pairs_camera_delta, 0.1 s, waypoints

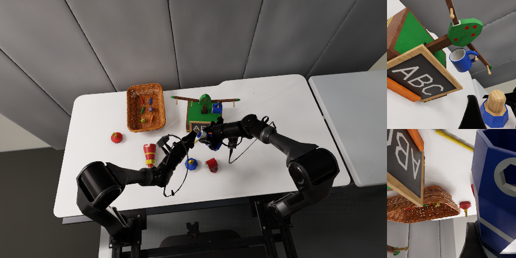R 42 30 887, -69 20 69, -28 81 -51, 43. L -11 27 870, 49 -66 56, 44 -37 -82, 40. Camera 982, -1 -47 -88

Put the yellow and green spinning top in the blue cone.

R: position x=-2 y=-4 z=+0 rotation rx=+10.8 ry=+3.0 rz=-7.3 grip=-13 | L: position x=-53 y=-20 z=+38 rotation rx=-8.9 ry=-11.4 rz=+5.3 grip=-1
